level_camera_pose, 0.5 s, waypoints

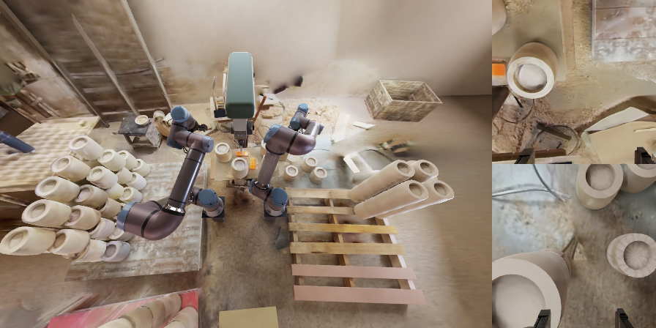R 414 1079 928, 0 100 0, 1 0 -100, 60. L -314 784 719, -3 88 48, -100 -2 -2, 88. Camera 1534, 0 86 51, 100 0 0
R604770482500600500501500400060 L421696430497588548400498498088

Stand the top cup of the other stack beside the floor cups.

R601787490500600500501500400060
